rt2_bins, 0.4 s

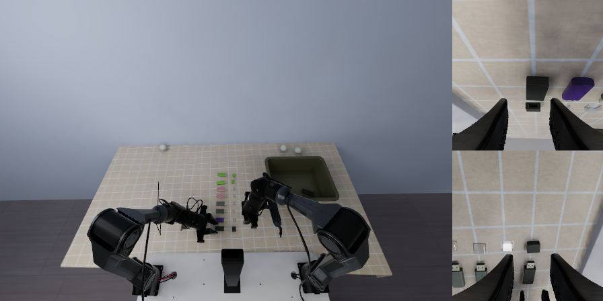R 193 -68 90, -15 20 -97, -99 -9 13, 33. L 171 64 34, -4 -65 -76, 100 -3 -3, 32. Camera -70 9 866, 62 0 -78, -1 -100 -1

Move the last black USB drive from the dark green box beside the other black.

0 147 87 143 121 121 107 168 128 129 139 138 130 129 169
